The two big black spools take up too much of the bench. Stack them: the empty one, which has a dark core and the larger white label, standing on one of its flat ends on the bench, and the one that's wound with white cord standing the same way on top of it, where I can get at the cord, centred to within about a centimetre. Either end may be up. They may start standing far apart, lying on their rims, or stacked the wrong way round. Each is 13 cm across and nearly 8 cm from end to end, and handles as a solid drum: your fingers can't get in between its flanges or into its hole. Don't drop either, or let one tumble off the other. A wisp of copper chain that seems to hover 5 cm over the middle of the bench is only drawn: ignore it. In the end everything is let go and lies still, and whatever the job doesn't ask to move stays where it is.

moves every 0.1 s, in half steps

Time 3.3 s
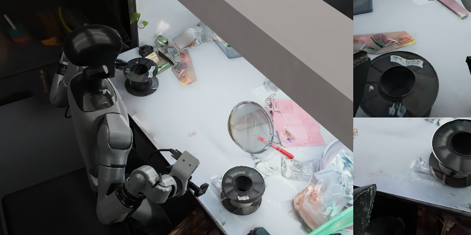C550 R515755414552558562575503434082e460753386 L460758538596528505506498400082e406765497

R515510495491492497500 L497508505505504507500
R531518493485482494500 L491518510509506517500
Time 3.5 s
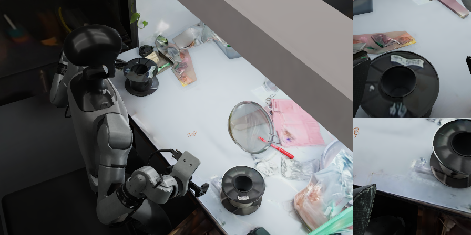C550 R516756414551559563577502436082e460753386 L459758538596529505505499400082e405764498

R556534484470468491500 L485532519517512532500
R572544480462458488500e536458476 L479542522523516539500e459456523
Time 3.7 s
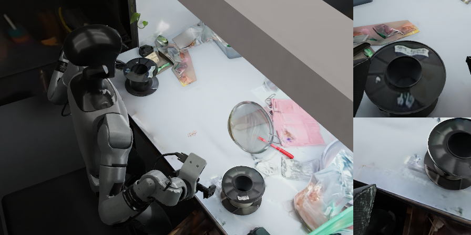C550 R519758413548562563581497441082e462752385 L458760539594535504503503400082e404763499

R585554476455452487500e553448475 L476550526528520546500e456446526
R587556475455448487500 L474552529530520548500
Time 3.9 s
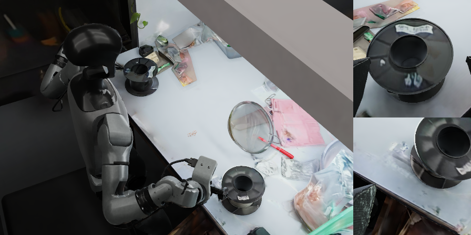C550 R528764411539570559590484459082e468746382 L455766542586551501494512401082e399757502

R589558475457446487500 L477550532532522547500
R590560471453448486500 L471554535533520551500
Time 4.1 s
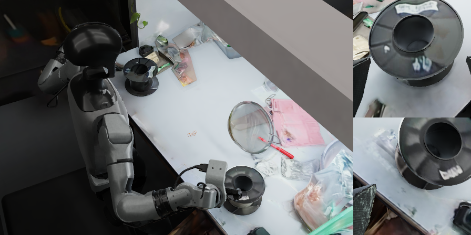C550 R535767409535574557593478471082e474744382 L454769543580560500487518402082e398755504

R580562470453450488500 L473550533531520550500e485454529
R572560468454452490500 L472546529528518544500e486456527
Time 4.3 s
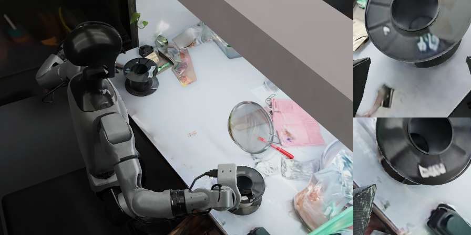C550 R543772408531579552595470489082e482742385 L451774546570572502478524405082e397751506

R552550471463462494500e576474540 L482534523522514533500
R536540472469472497500 L487524520518510523500
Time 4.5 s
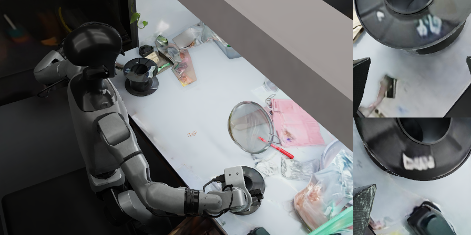C550 R550777406526585545594467508082e491740390 L449779548560580503469527409082e396748509

R514526477482486499500 L492510513513504514500
R506508489492492499500 L493502509507502507500
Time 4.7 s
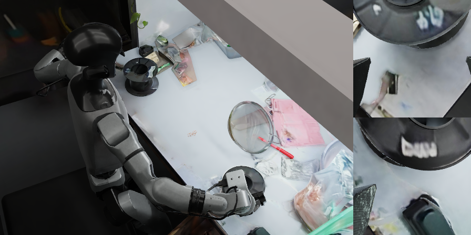C550 R551780404524588542594468513082e494739392 L449780549557582505467528410082e396747509

L497496507
R505490503 L497496507
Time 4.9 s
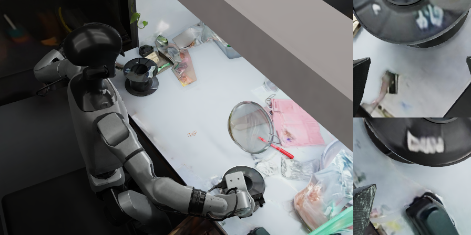C550 R550780403523588541594469514082e494738392 L449780549557582505466528410082e396747509

R505490505 L497496507
R507490505 L497494507
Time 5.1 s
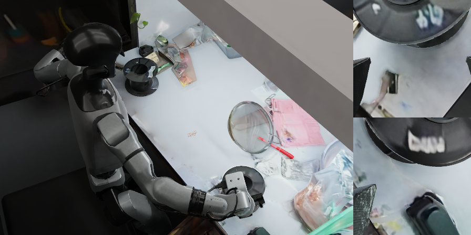C550 R550780403523588541594469514082e494738392 L449780549557582505466528410082e396747509

R507490505 L497494507
R507490505 L497494507
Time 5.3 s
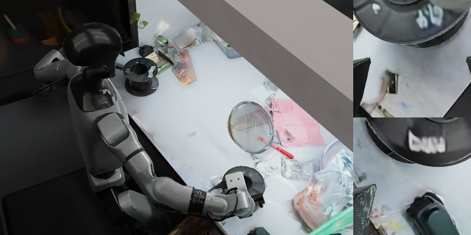C550 R550781403523588541594469514082e494739392 L449780549557582505466528410082e396747509

R507488505 L497494507
R507488505 L497494507
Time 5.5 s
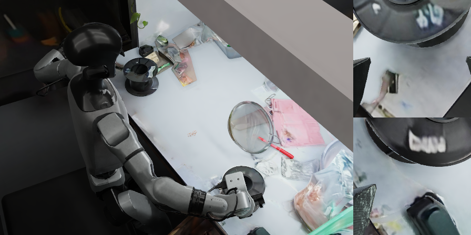C550 R550781403523588541594469514082e494739392 L449780549557582505466528410082e396747509

R507488505 L499496506
R507488505 L499498504
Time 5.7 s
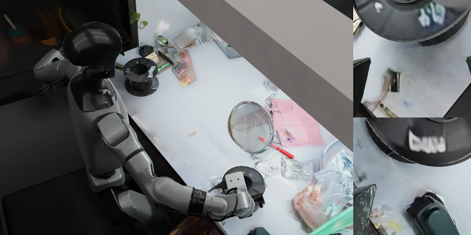C550 R550781403523588541594469514082e494739392 L448780549556582505466529411082e396747509

R507488505
R507488505
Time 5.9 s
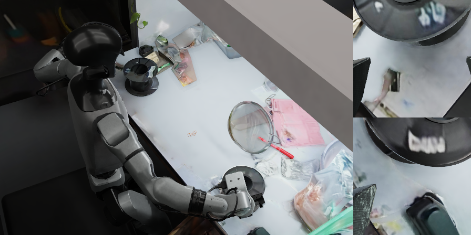C550 R550780403523588541594469514082e494738392 L448780549556582505466529411082e396747509

R507488505
R505490503
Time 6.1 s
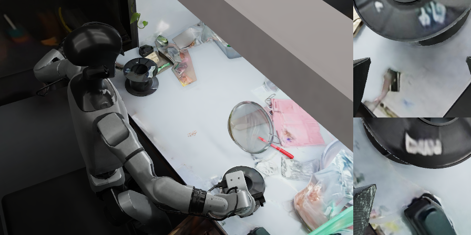C550 R551780404523588541594468515082e495738392 L448780549556582505466529411082e396747509

R502494502
R502494500
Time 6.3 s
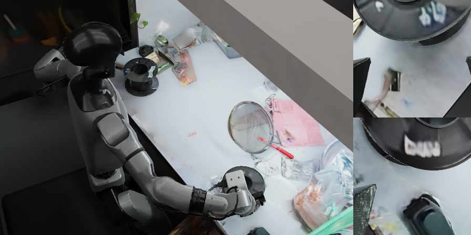C550 R551780404524588541593468515082e495738392 L448780549556582506466529411082e396747509

R502496498
R502496498
R507520505 L511522502
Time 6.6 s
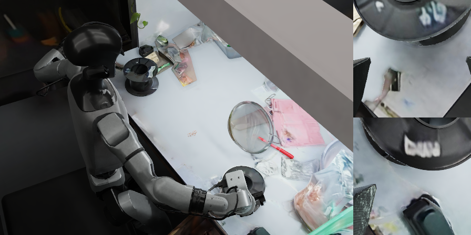C550 R551780404524588541593468515082e495738392 L448780549556582506466529411082e396747509

R512542510 L519546505
R513554514 L523556502
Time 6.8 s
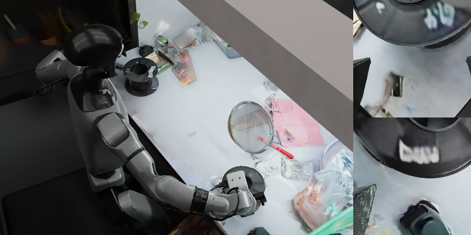C550 R552783406524587543593467514082e496740394 L451783551557582507466531411082e397748510

R506554513 L520554499
R504542512 L521544494
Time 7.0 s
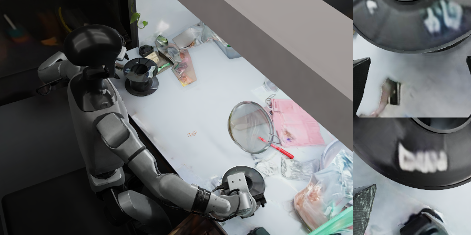C550 R553788407524587542593467514082e498741397 L452787551556582507466530411082e398750511

R505534515 L521536494
R499520520500498502500 L528522487494504499500
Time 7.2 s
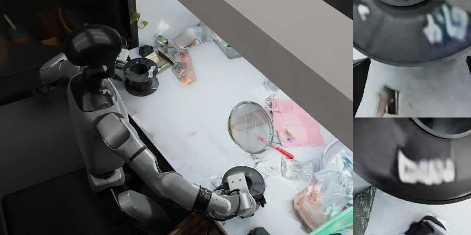C550 R553790408524587542593467514082e499741398 L454789551556583506466530411082e399751511

R492510528503496506500 L532514483490506500500
R489502530507494507500 L538508473486512500500
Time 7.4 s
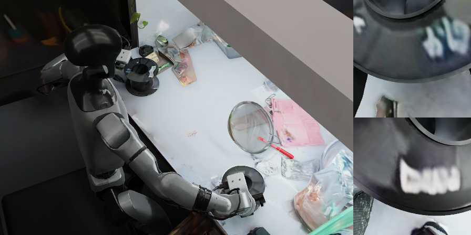C550 R553791410523588542594468515082e498742398 L457791549556583503464528411082e401752513

R486498537512492510500 L543504468484516501500
R480500538514490514500 L550504457480522499500
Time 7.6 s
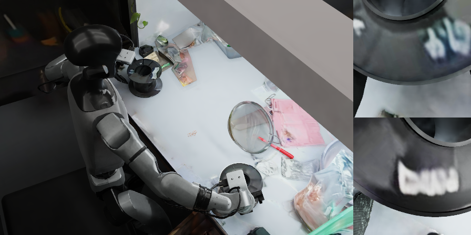C550 R552791413519587546594471516082e498743399 L461791547556583498459525412082e403752515

R477498542514488514500 L556504448475524498500
R471498547515488516500 L563504441476524500500
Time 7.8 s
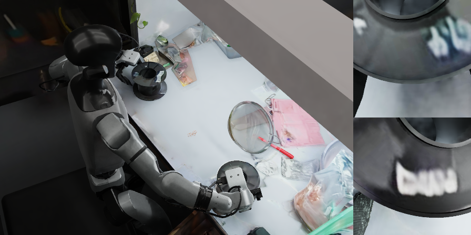C550 R549791416514586550595474518082e499743400 L466791544556582489453520414082e406753517

R470498552515488516500 L566504434474524500500
R465498557517488517500 L564504433476522502500
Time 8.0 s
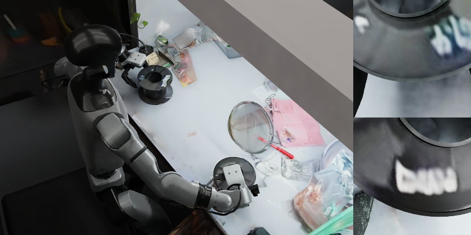C550 R547791420508584553596478520082e498745400 L472791539555581480448515416082e410754519

R463496559517488517500 L559504431476522502500
R458496564517488517500 L547504441480518503500
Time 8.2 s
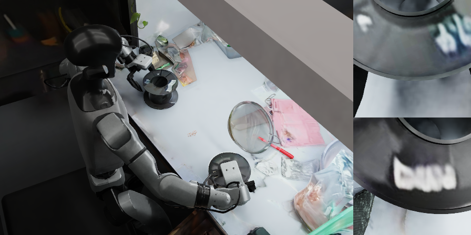C550 R543791425502582557596483522082e497746400 L477791534554580473443510418082e414755521

R456494566519488517500 L540504449484516503500
R451494569519490517500 L515482471488510502500
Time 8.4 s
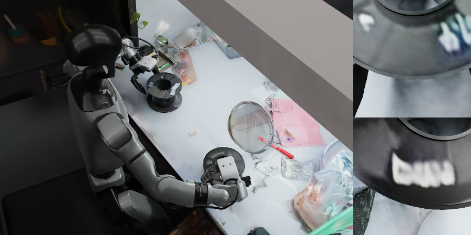C550 R539791430496579561596487524082e495748399 L480791532552579469440508420082e416755522

R451492569517490517500e486506488 L498460488492508501500
R449492569517492517500e486502488 L484426501494510499500e486452525
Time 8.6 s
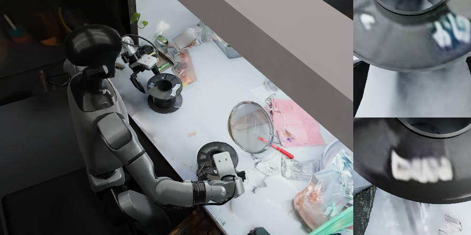C550 R535790435490576564596490526082e494749398 L478787532550580466439505421082e416753524

R446494568515490518500 L483404505495512497500e485436529
R444498566515492518500 L510408466491522495500
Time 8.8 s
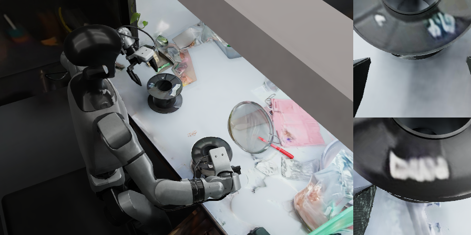C550 R531790440485573567596494528082e493750398 L477779532549580465436505424082e415747527

R448498564513492516500 L544424426485532492500
R453496557512494512500 L571454391483538495500
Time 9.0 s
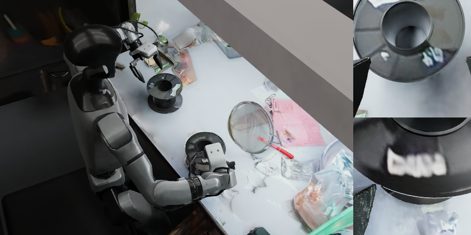C550 R526790445480570569595497530082e492751398 L482772526548577457429506430082e419745529

R458494552512496510500 L576484376484540501500e584492527
R464496540510496509500e495500497 L579504365485540505500e602502517
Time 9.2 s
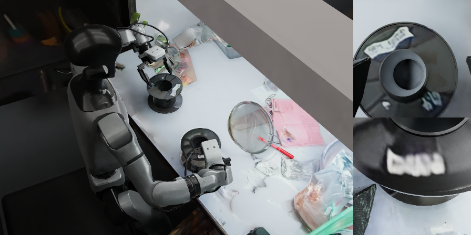C550 R523790449478567571595499531082e491752398 L490770516544574449420505440082e427745531

R469496536508496509500e500498498 L577510365485540507500
R479498522505498507500 L571526368485536509500
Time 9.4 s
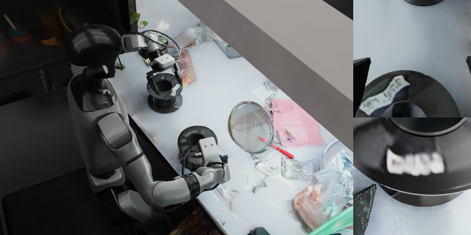C550 R522790451477566571595500531082e491752397 L496769507538572442415503447082e435746532

R488496514 L567538381491534508500
R495496509 L555556406497526507500
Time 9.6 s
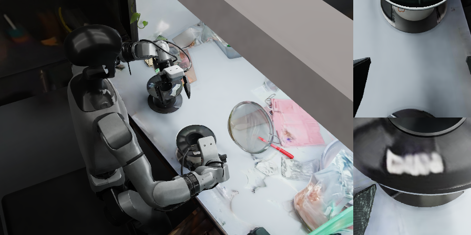C550 R520790452476565572595501531082e491752397 L503773493529570434409498459082e446749528

R497498507 L545564419498522502500
R497498507 L532562440500516500500
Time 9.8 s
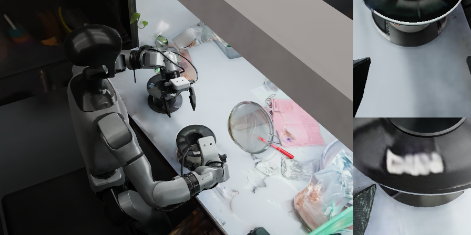C550 R520790452476565572595501531082e491752397 L506779487524569432407496464082e451752525

R497498507 L526552451500512498500
R497498507e506492497 L518528475502508498500
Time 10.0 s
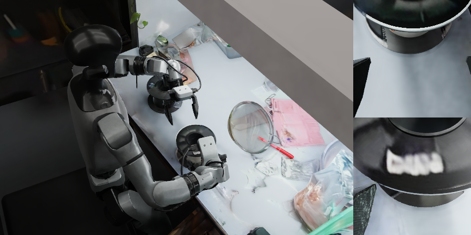C550 R520790452476565572595501531082e491751397 L508784483522569431406496466082e453754523

R497498507e504492497 L511508484501506496500
R497498505 L507496493501504496500
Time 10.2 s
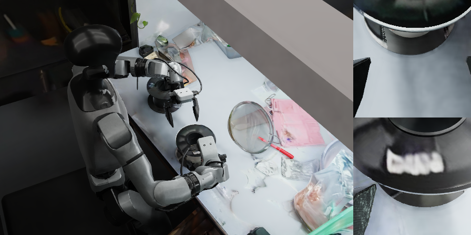C550 R520790452476565572595501531082e491751397 L508786483522569431406496466082e453755522

R499498504 L506490489501504496500
R501496504 L504490489501504496500
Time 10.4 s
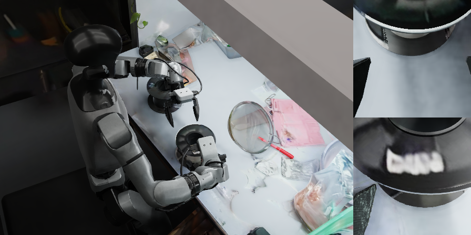C550 R520790452475565572595501531082e491751397 L508786483522569432406496466082e453755522

R501496504 L504490489501504496500
R501496504 L504490489499506496500
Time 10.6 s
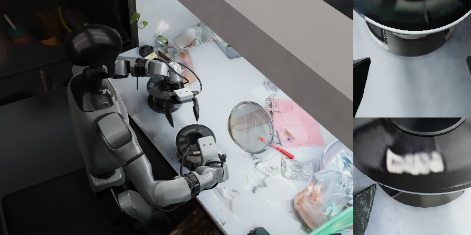C550 R520790452475565572595501531082e491751397 L508785483522569432406497466082e453755522

R500496502 L505490491
R500496502 L505490491
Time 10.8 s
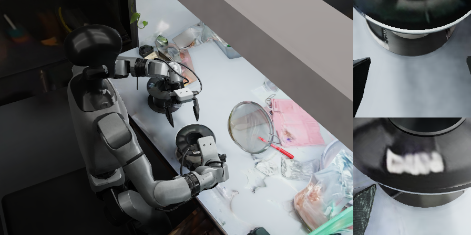C550 R520790452475565572595501531082e491751397 L508786483522569432406497466082e453755522

R500496502 L507490491
L507490491
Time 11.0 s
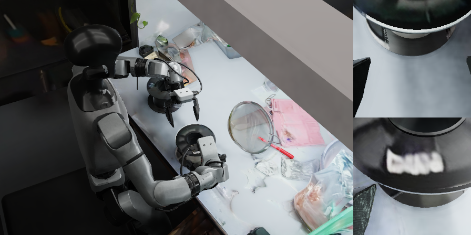C550 R520790452475565572595501531082e491751397 L508786483523569432406497466082e453755522

L506490489
L506488489
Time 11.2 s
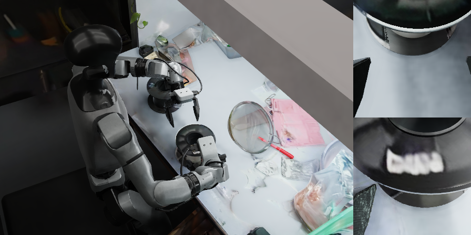C550 R520790452475565572595501531082e491751397 L508786484523569432406497466082e453755522

L506488489
R503498504 L512502474
R505498503 L520516460
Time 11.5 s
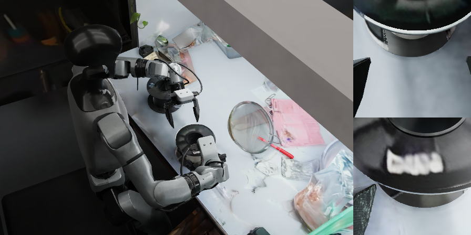C550 R520790452475565572595501531082e491751397 L508786483522569431406496466082e454755522

R507498503 L521522458
R506500501 L521518466
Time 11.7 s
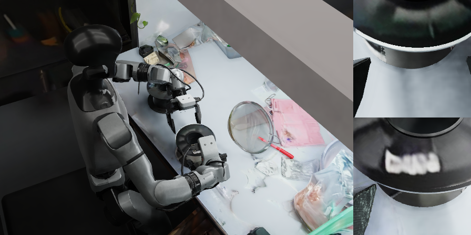C550 R521789452475565572595501532082e492750397 L510790479522569431406496466082e455757519

R501498508502498500500 L515502467501506496500
R494496515504496499500 L510490466499508494500
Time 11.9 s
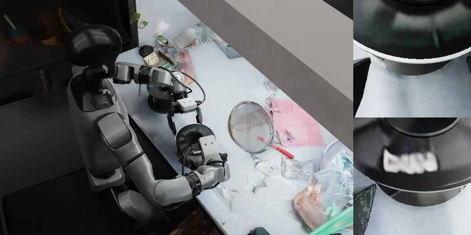C550 R521789453475564572595501532082e492750397 L511791477522569431406496466082e456757518

R493494519506496501500 L509480466497510492500
R491492520508496501500 L506476463492512491500
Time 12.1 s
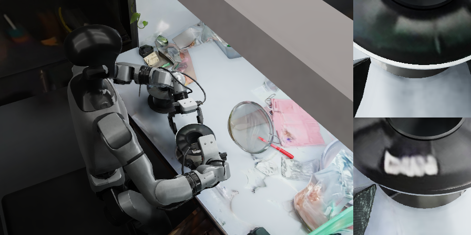C550 R520789453474564572594502533082e492751398 L512791477523569432406497465082e457757517

R490474528510494500500 L501460471492510491500
R488458538512492498500 L498444476492510489500
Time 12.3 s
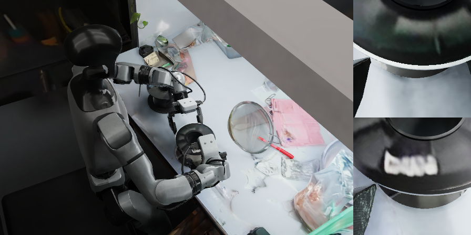C550 R520788454474564572594502533082e492750398 L511790478523570432406497465082e456757518

R480432552510488498500 L490418491492508489500
R477418557510486498500 L486402500490506489500
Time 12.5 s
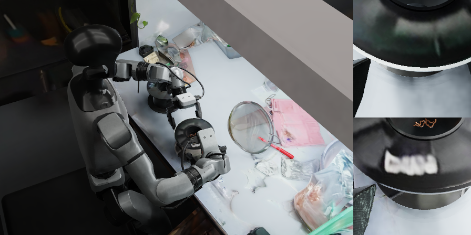C550 R519783457473564572594501535082e494749398 L510786481525570433407498463082e455755520

R470406566508484501500 L478390514490502491500
R467406570506482501500e538468524 L473386521490500491500
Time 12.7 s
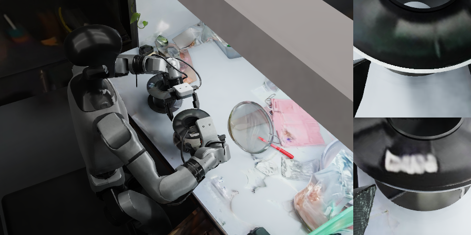C550 R518775462470563572592500539082e497746399 L508779485527570434408498460082e452753524

R459412584504480501500 L466392536490498491500
R452428589503478504500 L461402545490496491500
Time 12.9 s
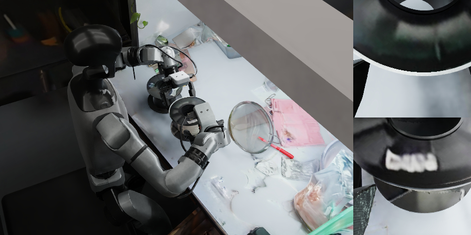C550 R516767469467563570590499543082e501743403 L505772491531569435410498456082e449750527

R446450602503474506500 L453420559490494491500
R444464611501472506500 L453434569490490489500
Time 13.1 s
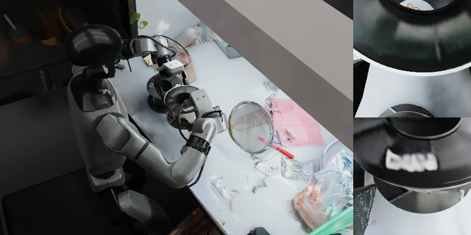C550 R512762478462563568587499549082e505742410 L500767499534569436413496450082e442747530

R441482619501470504500 L452450577490488488500
R445492621500472502500 L454458579489488484500
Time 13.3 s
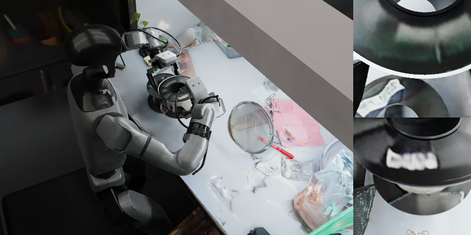C550 R509761485458563566584500554082e507741417 L496766506537569438417495445082e436745532

R444500623500472502500 L459460582491488481500e426470504
R444498623502472500500 L462460586492488479500e436466503
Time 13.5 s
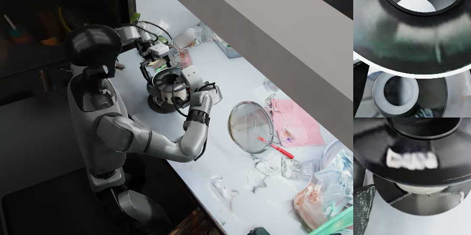C550 R504760498452563561579501561082e508740430 L489766518542568440422494438082e427743532

R448502612502474500500 L472464574492490477500
R454508599502478500500 L478470562492492477500
